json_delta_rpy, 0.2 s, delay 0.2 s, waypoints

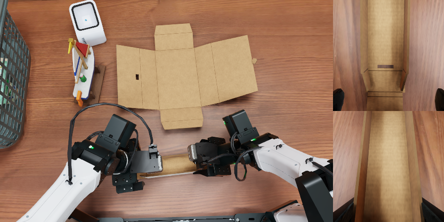R 176 -55 17, -7 70 -71, 100 9 -1, 53. L 158 106 63, 3 -37 -93, -100 -9 1, 83. Camera 31 32 901, 32 -1 -95, -3 -100 0

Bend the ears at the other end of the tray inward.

{"right": {"position": {"x": 0.5, "y": 0.2, "z": 0.4}, "rotation": {"roll": 0.1, "pitch": -0.6, "yaw": 0.0}, "grip": 0.51}, "left": {"position": {"x": 2.9, "y": 1.5, "z": 1.1}, "rotation": {"roll": 1.1, "pitch": -0.5, "yaw": -0.4}, "grip": 0.86}}
